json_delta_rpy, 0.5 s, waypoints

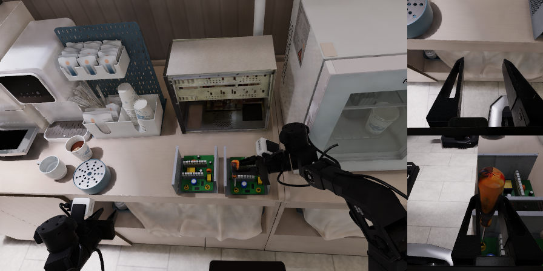R 351 0 168, -1 97 -24, 100 1 -2, 20. L 224 358 168, 82 -2 -58, -3 -100 0, 38. Camera 0 6 845, 56 12 -82, 4 -99 -12

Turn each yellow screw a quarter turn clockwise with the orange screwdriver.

{"right": {"position": {"x": -2.0, "y": -1.5, "z": -7.0}, "rotation": {"roll": 0.1, "pitch": -0.5, "yaw": -1.9}, "grip": 0.00}, "left": {"position": {"x": 0.1, "y": 0.1, "z": -0.2}, "grip": 0.38}}
